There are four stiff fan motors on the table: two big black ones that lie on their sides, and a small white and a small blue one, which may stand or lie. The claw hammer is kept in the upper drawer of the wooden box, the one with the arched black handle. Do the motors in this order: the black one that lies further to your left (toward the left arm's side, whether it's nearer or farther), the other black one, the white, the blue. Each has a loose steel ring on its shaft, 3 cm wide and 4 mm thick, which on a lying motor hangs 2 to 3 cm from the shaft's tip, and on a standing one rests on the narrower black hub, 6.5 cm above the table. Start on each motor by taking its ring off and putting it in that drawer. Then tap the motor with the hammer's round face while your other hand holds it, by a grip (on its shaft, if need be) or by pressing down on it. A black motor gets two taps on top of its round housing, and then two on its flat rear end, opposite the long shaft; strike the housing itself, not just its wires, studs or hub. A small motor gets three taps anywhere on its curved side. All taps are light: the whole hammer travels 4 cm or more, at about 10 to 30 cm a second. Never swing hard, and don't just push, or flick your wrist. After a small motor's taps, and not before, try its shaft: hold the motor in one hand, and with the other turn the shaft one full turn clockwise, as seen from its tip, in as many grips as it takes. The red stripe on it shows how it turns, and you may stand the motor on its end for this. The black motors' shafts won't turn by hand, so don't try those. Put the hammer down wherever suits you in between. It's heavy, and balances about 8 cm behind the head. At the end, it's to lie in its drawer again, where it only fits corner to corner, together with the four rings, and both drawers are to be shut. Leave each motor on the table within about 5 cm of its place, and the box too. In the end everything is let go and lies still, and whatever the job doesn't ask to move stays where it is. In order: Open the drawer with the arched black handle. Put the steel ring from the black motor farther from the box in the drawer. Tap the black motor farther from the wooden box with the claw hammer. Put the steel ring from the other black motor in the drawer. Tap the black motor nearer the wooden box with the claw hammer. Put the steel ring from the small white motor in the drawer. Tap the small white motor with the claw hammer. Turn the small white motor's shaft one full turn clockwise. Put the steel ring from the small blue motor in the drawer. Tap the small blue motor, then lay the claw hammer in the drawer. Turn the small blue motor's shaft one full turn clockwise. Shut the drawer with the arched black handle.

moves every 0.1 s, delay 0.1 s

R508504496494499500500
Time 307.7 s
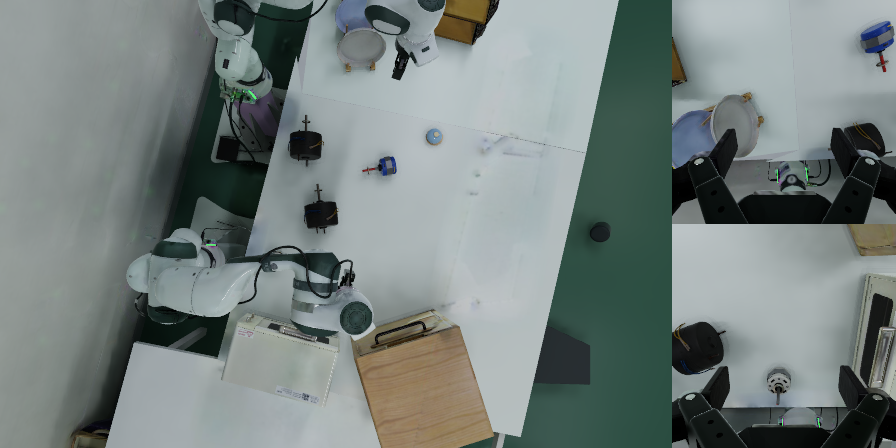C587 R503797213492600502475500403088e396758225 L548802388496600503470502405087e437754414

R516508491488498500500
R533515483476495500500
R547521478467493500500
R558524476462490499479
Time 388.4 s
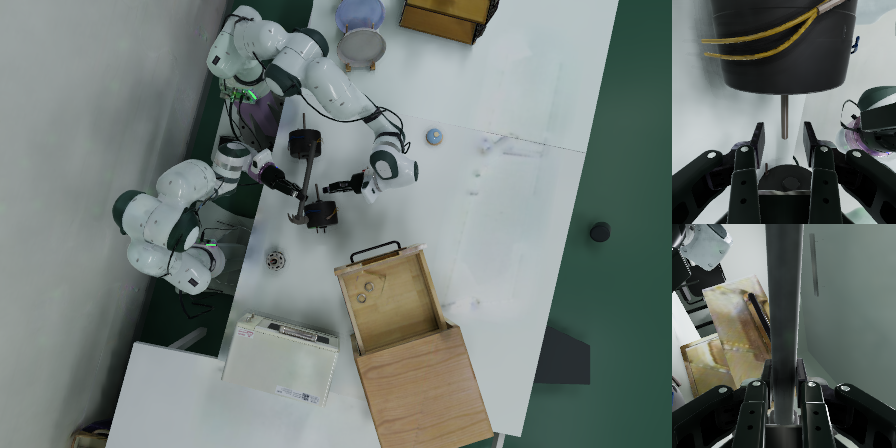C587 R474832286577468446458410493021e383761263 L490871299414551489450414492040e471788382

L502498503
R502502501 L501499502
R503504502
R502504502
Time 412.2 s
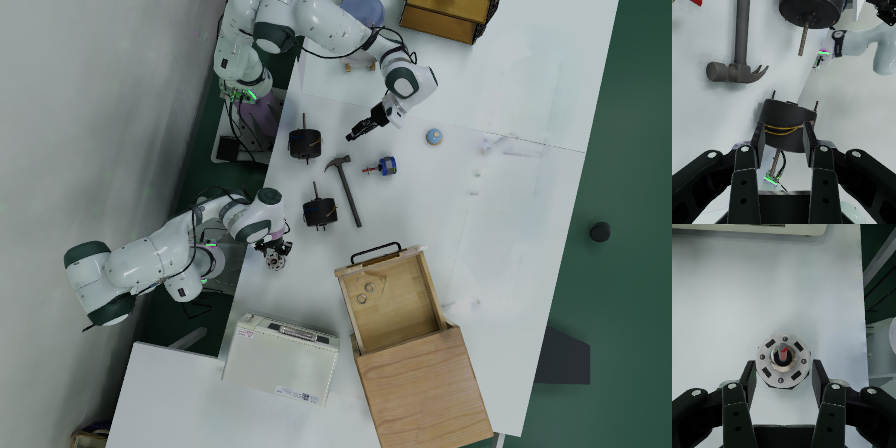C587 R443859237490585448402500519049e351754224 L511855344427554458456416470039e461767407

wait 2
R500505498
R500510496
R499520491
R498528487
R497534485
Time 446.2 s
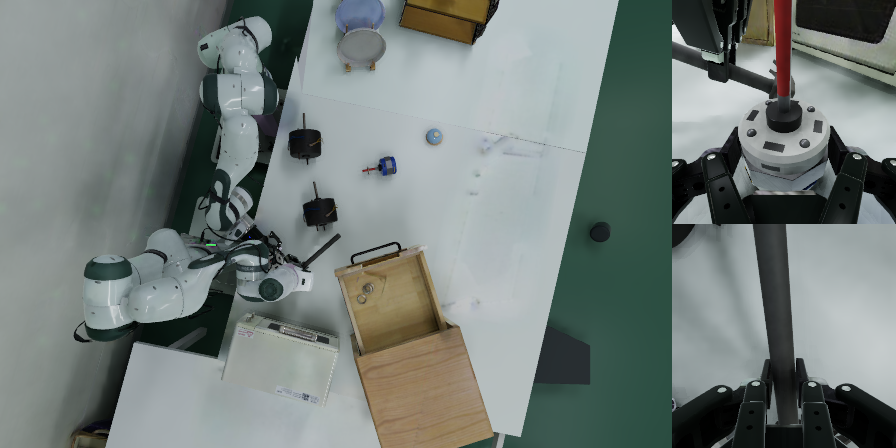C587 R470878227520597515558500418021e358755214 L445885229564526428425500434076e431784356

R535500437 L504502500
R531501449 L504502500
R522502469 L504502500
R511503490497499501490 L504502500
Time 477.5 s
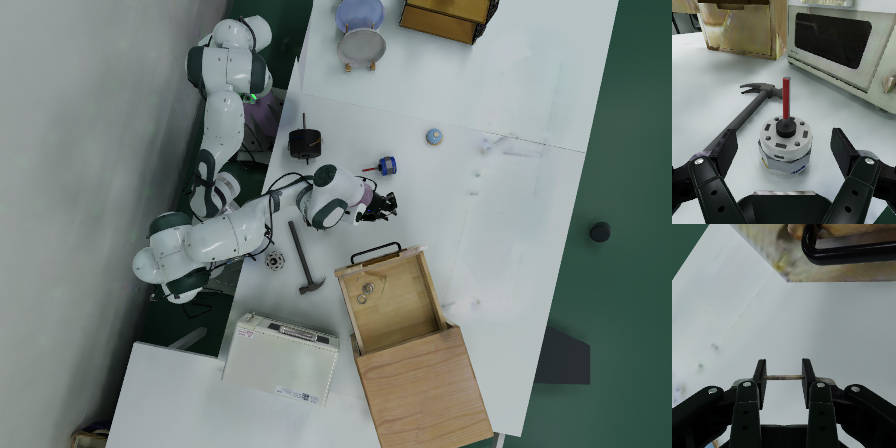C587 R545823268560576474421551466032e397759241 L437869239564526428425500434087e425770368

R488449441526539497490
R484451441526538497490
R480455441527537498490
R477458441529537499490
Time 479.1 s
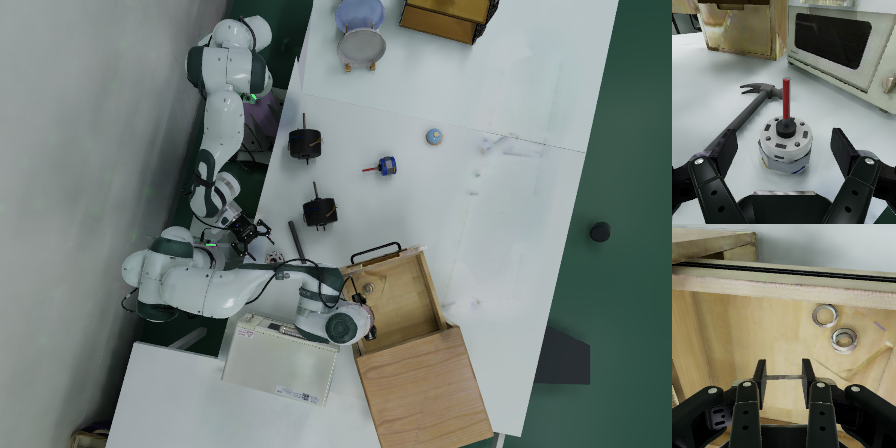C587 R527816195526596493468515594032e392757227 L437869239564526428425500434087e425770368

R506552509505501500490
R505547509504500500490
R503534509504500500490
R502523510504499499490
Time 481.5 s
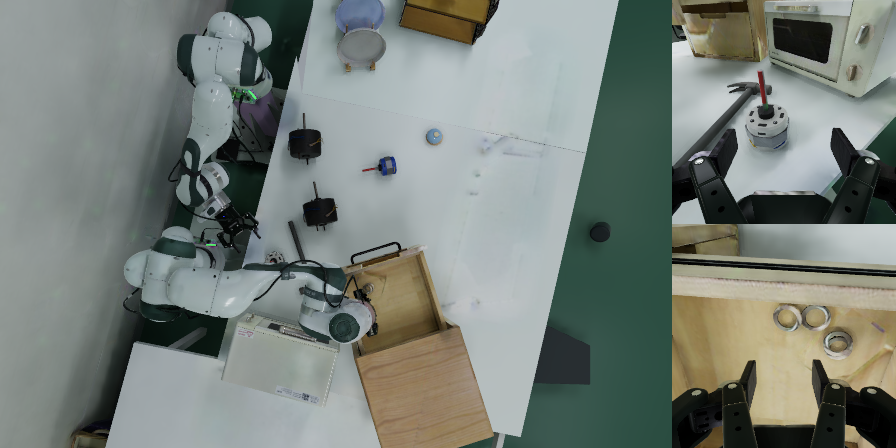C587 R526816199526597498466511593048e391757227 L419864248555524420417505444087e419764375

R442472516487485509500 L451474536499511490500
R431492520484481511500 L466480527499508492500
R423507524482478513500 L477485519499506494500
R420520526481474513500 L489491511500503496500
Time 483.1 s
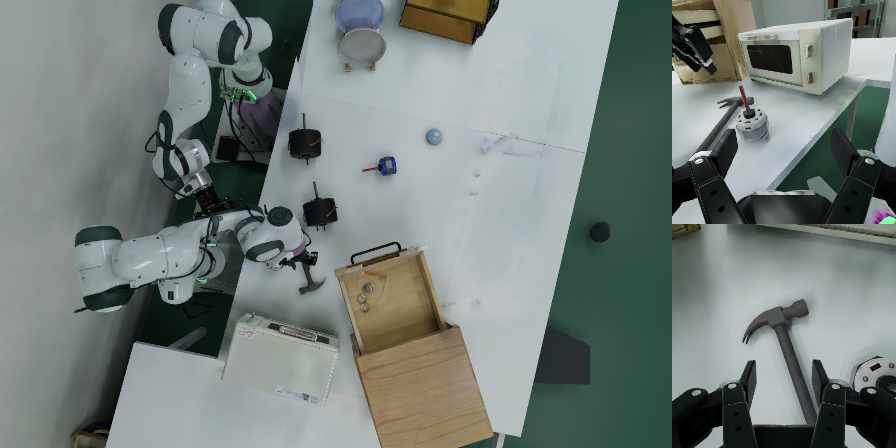C587 R469860229512587453401509492048e355753233 L404856258547517414412513454087e411758386

R499560510489476507500 L500502498
R503544507492482505500 L499502498
R506531505494487503500 L499502499
R507516503496493501500 L499503499
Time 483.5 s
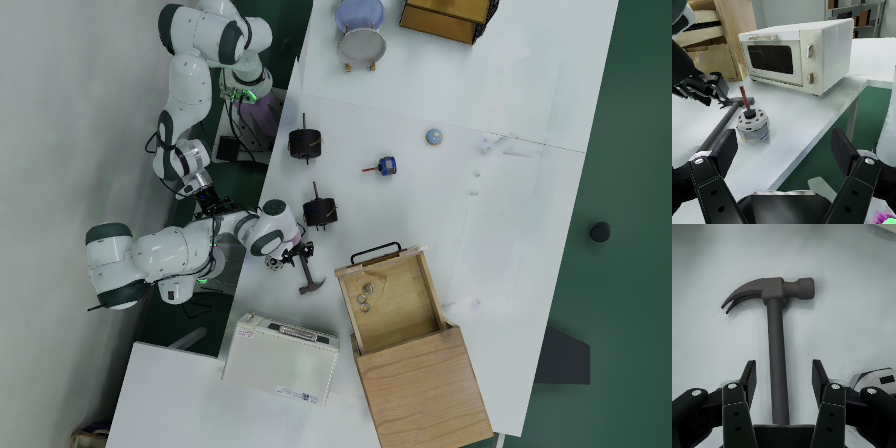C587 R467876232516584449404500471048e362753235 L404856258547517414412513454087e412758386

R507506501497496499500 L500502499
R507500500498498498500
R507497499498499497500
R507497499498499497500
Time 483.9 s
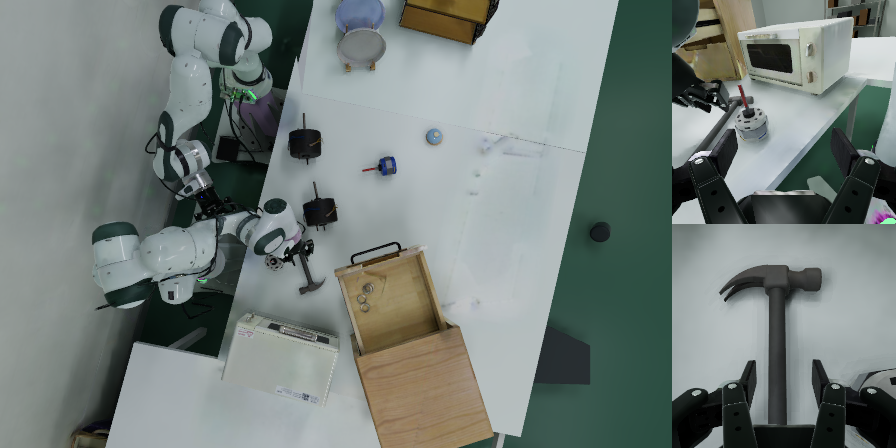C587 R467878232516584449405498469048e366753235 L404857258547518414412513454087e412758386

R507497498498499497500
R506497499
R504498499
R503499500
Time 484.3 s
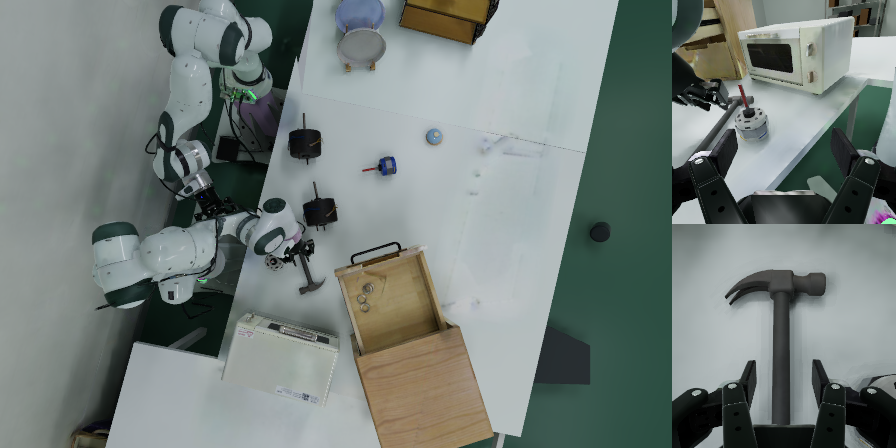C587 R468878232518583447405500467048e366753235 L404857258548518414412513454087e412758386

hold
hold
hold
hold
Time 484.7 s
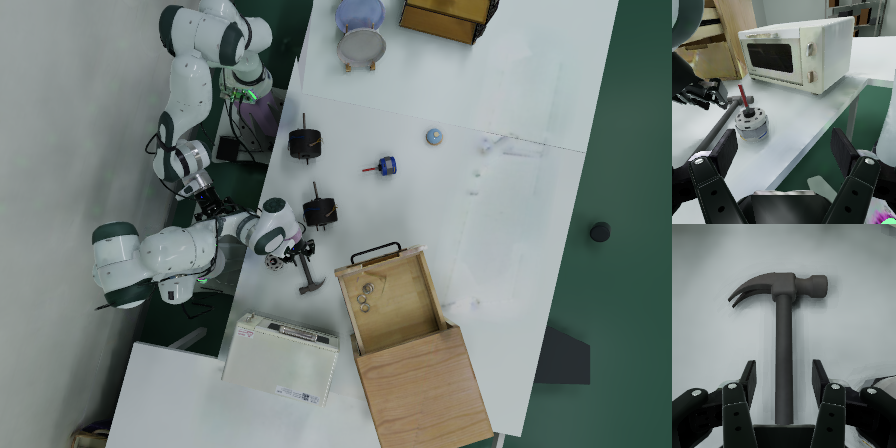C587 R469877232518583447405500468048e366753235 L404857258548518414412513454087e412758386

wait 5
R501505497
R502510494
R504520488
R505528483
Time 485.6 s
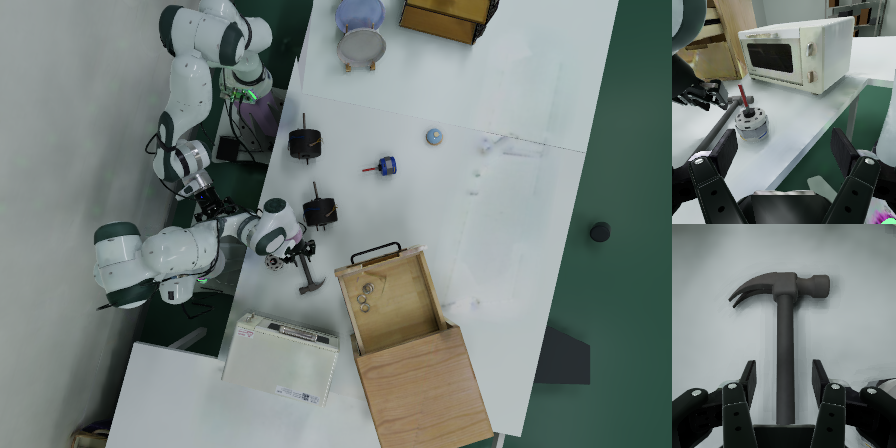C587 R470879231519583447405501467048e369753235 L404857258548518414412513454087e412758386

R504530481
R503529482
R502522488
R501514492
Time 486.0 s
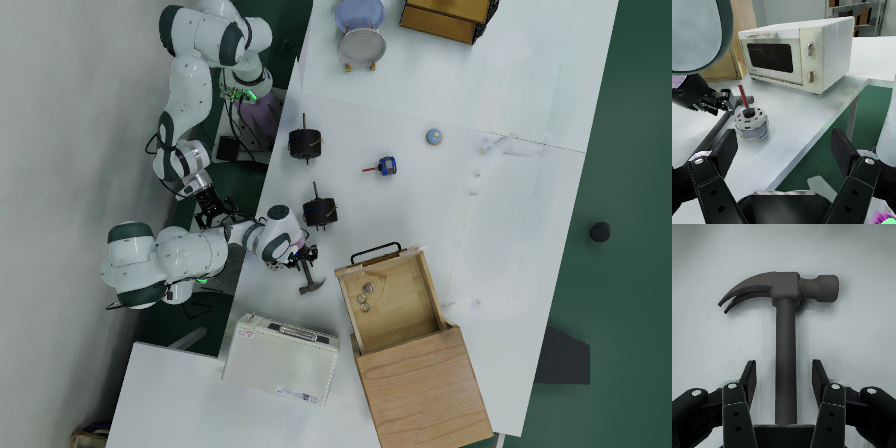C587 R471887226518583447405500468048e375753235 L404857258548518414412513454087e412758386

R501507496
R502502497
R502500498
R501499498
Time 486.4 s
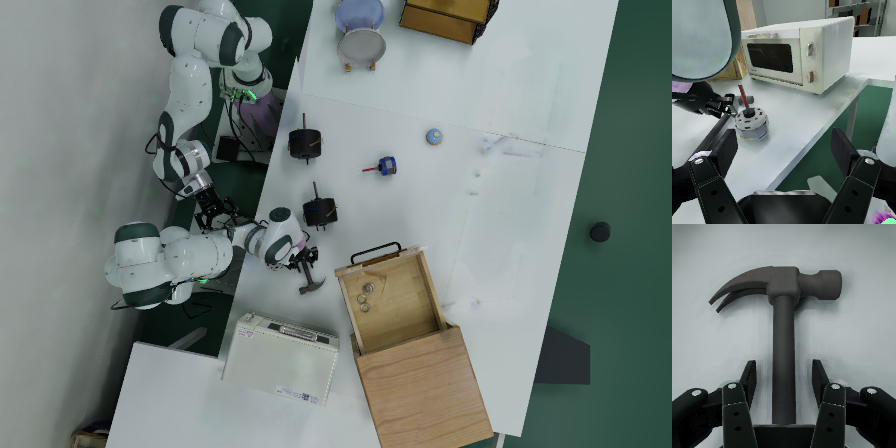C587 R471889225518583447405500468048e378753235 L404857258548518414412513454087e412758386

R501500498
R500500498
R500500498500499500460
R500500499500499500460
R499500500500499500460
R499500500500499500470
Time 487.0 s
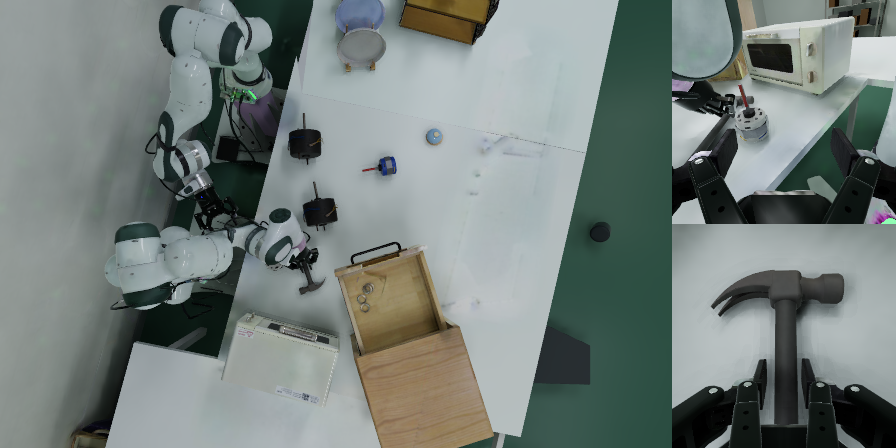C587 R472889225518583447405500468020e378753235 L404857258548518414412513454087e412758386

R498500501500499500480
R498500501500499500480
R498500501500499500480
hold
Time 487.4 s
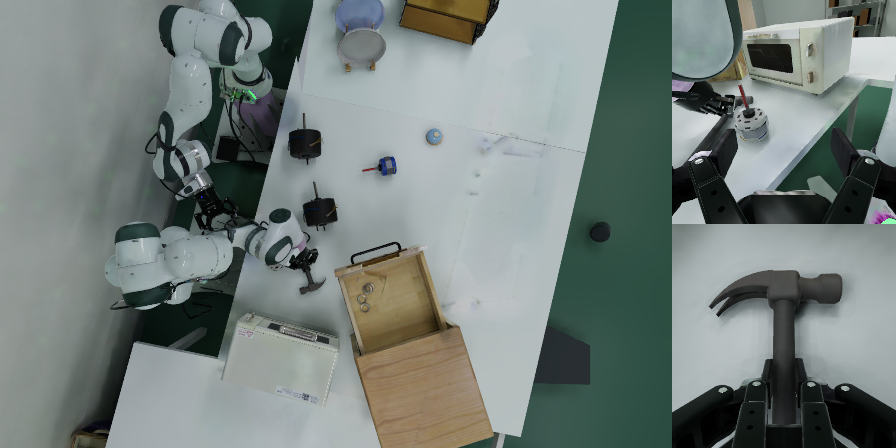C587 R472889225518583447405500467021e378753235 L404857258548518414412513454087e412758386

hold
hold
hold
hold
hold
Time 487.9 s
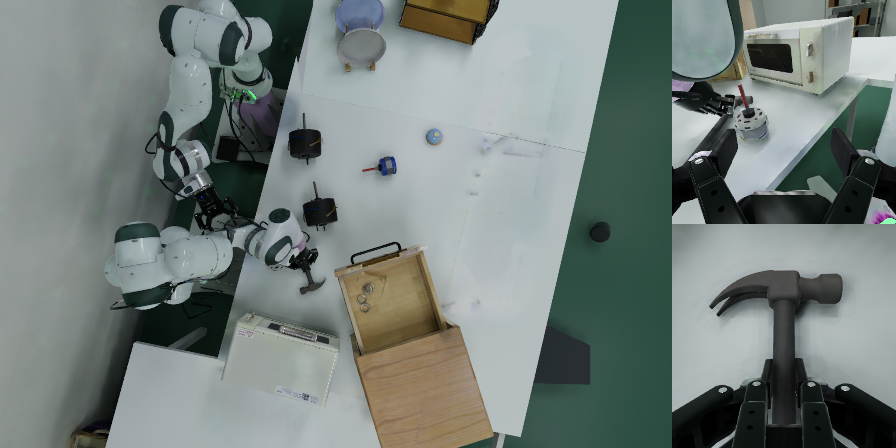C587 R472889225519583447406500467021e378753235 L404857258548518414412513454087e412758386

hold
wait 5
R499496499 L508495510501497501500
R499492499 L517491518502494501500
R500482499 L532481534504488502500
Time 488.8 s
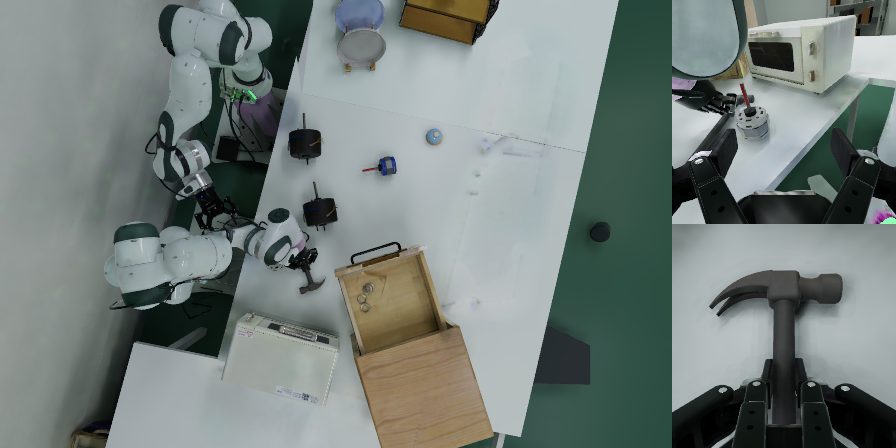C587 R471889225519583447406501466021e377753235 L406857259550520416413513452087e411757389

R500471499 L545472547505484503500
R502464499 L555468555506481504500
R504457498 L561467559505480504500
R504459497 L566472559505479504500
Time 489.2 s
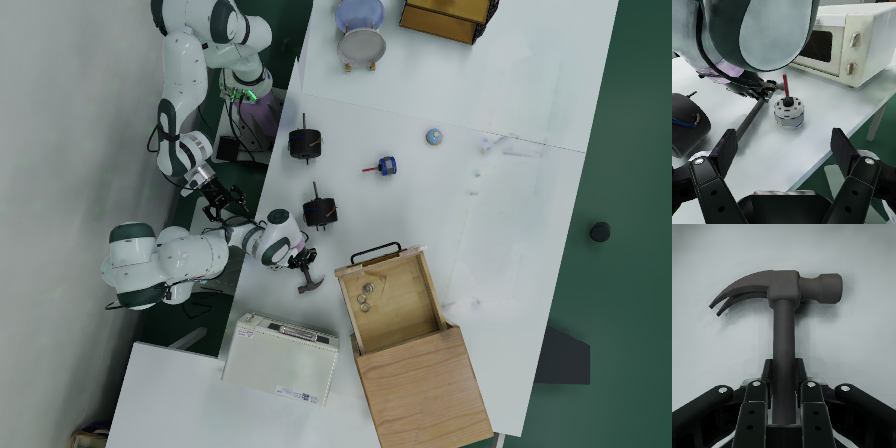C587 R470886225518584449406500467021e373753235 L420851272564529428423512437087e406753402

R503463497 L569478559505479504500
R503471498 L571485556506479505500
R503477498 L573490553506479506500
R503481499 L574495550506479507500
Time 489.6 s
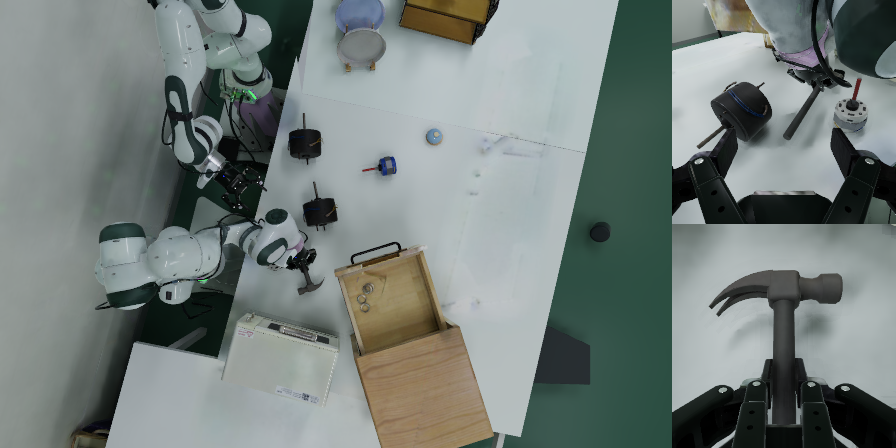C587 R470881225519584449406501467021e368753235 L441845288576537447439512422087e401752417

R503483499 L575499547505478508500
R504483499 L575504544505479509500
R505484499 L575508542504479509500
R506487500 L576513539504479509500
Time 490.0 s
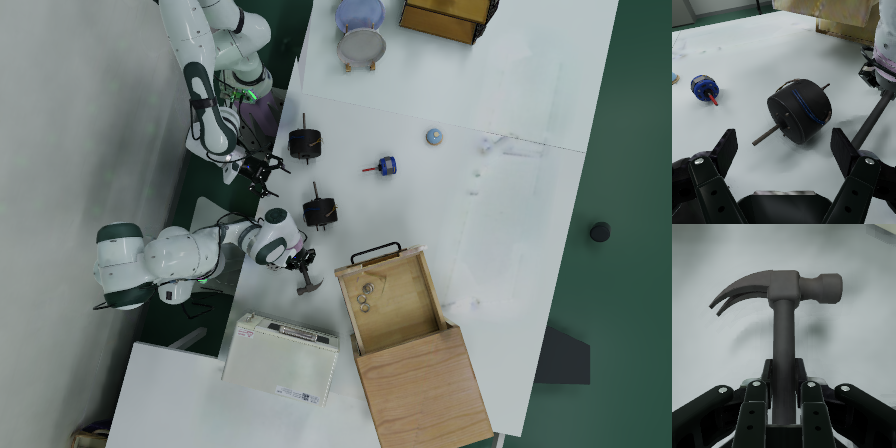C587 R470878225519583448406500467021e366753235 L464844302582546467458510410087e400752423

R505492499 L576517536503480509500
R503498499 L576522532503480510500
R502502499 L577526527502480511500
R501503499 L578531520502481511500
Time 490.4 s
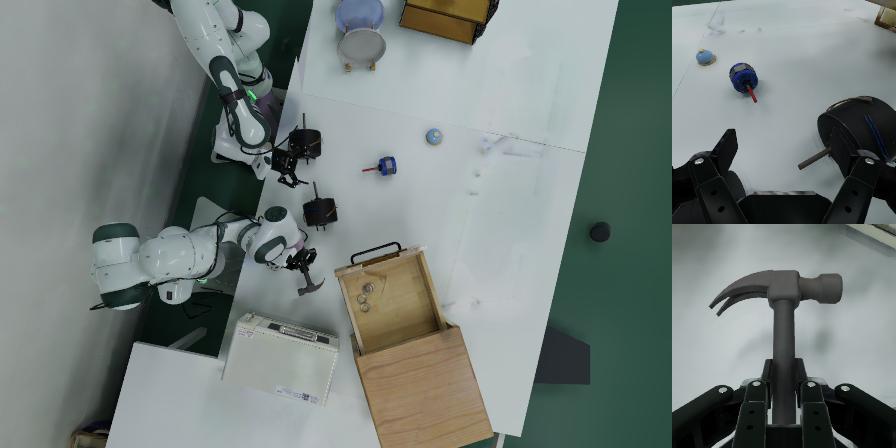C587 R471876225519583447406501467021e365753235 L487846314583554485478507403087e404751420

R501503500 L580535516501481511500
R501503500 L581540511501482511500
R501503501 L581544508500482511500
R501503501 L581548504499483510500
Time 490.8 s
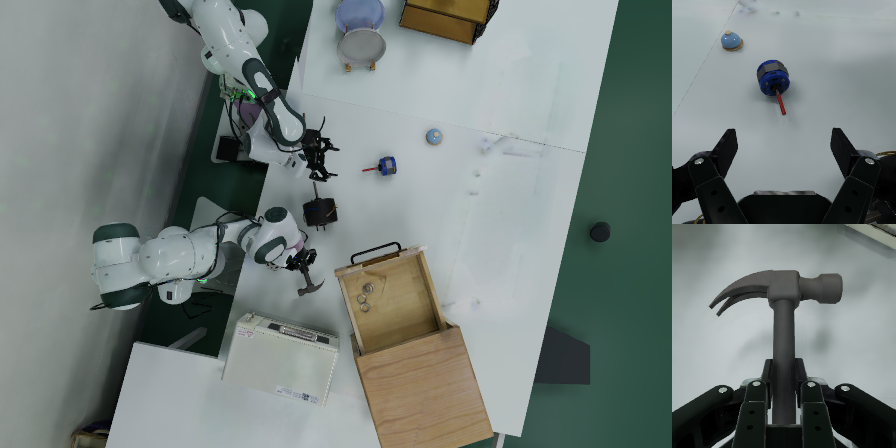C587 R471876224519583447406500467021e365753235 L509853322579562499497503400087e414751412

R501502501 L580552501499483509500
L574553497498485508500
L568553494498486507500
L552545492498489506500
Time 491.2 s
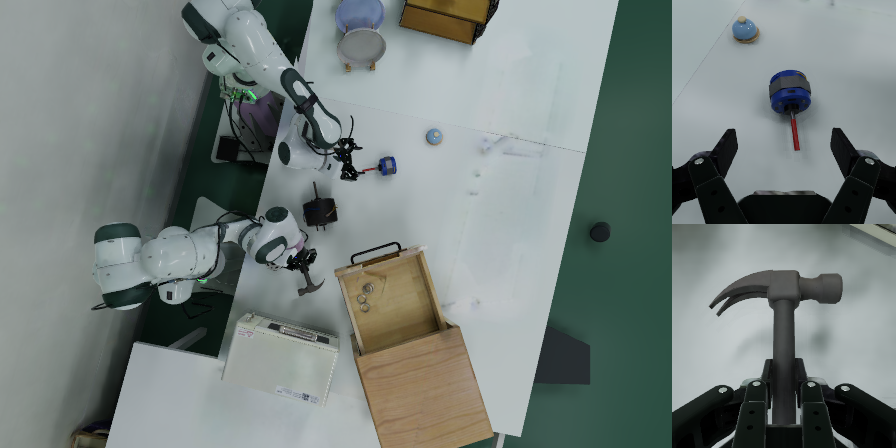C587 R471877225519583447406500467021e366753235 L530863325573568509512501401087e429754401

L539537492499491504500
L524527492499495502500
L513519494500497501500
L507514496
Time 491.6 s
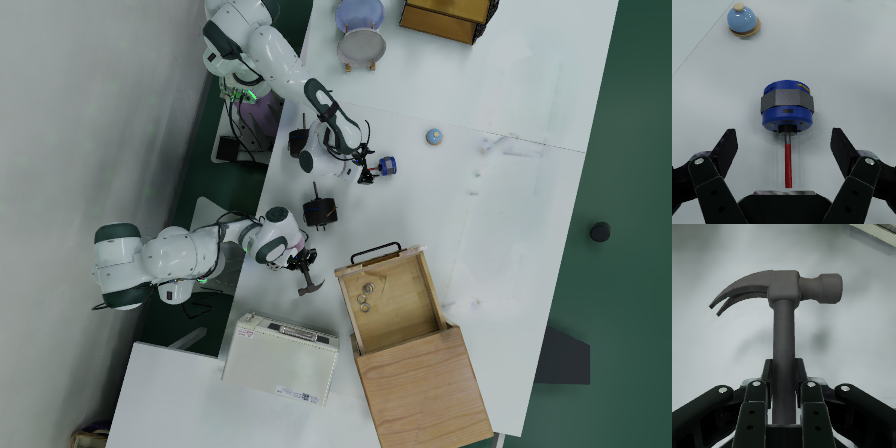C587 R471876225519583447406500467021e366753235 L539870323570571512518500402087e438758395

L505512499
L504512500
L503513500
L503512500
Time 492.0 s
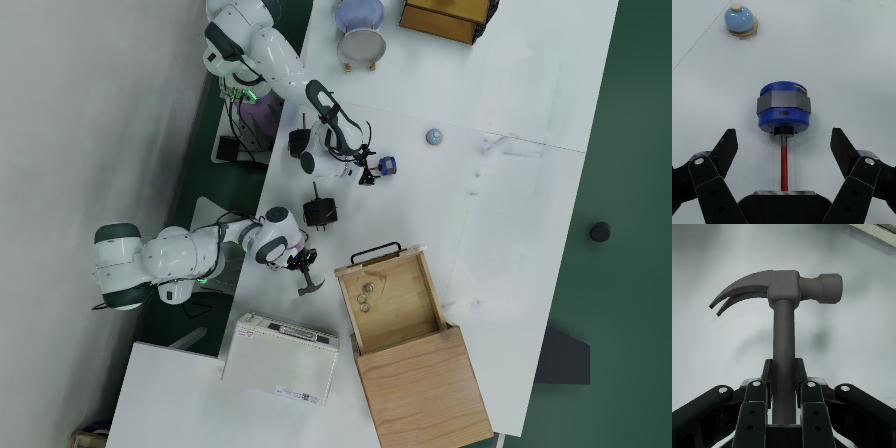C587 R471876225519583447406500467021e366753235 L539870323570571512518499402087e439759394

L503509500
L503505500
L502500501
L501497501
